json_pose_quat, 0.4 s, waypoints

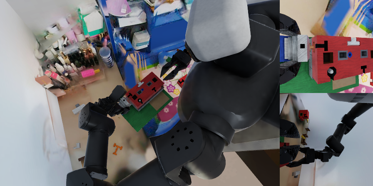R 200 -70 217, 25 97 0, 97 -25 0, 15. L 328 102 45, -15 -51 -85, -96 29 -1, 52. Camera 111 304 1000, 17 -30 -94, -86 -51 0
{"right": {"position": [0.200, -0.070, 0.217], "rotation": [0.433, -0.558, -0.432, -0.561], "gripper": 0.015}, "left": {"position": [0.328, 0.102, 0.045], "rotation": [0.218, 0.571, -0.773, 0.167], "gripper": 0.052}}

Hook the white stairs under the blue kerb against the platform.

{"right": {"rotation": [0.433, -0.559, -0.431, -0.560]}, "left": {"position": [0.328, 0.102, 0.042], "rotation": [0.183, 0.578, -0.783, 0.139], "gripper": 0.012}}
